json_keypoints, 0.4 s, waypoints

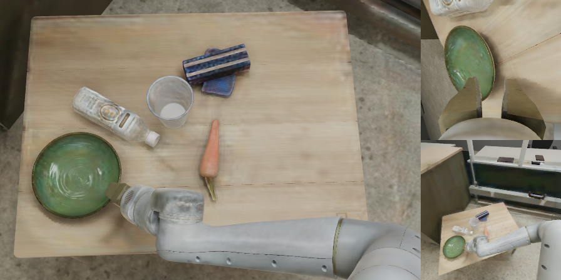R 398 202 74, 18 60 -78, -20 -75 -63, 42. Camera 229 -39 1231, 28 7 -96, 24 -97 0
{"arm": {"points": [377.4, 129.6, 167.7, 404.7, 225.6, 94.0, 392.1, 178.7, 54.8]}}

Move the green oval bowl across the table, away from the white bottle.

{"arm": {"points": [384.2, 158.9, 131.0, 410.9, 254.8, 57.3, 398.4, 208.7, 18.4]}}
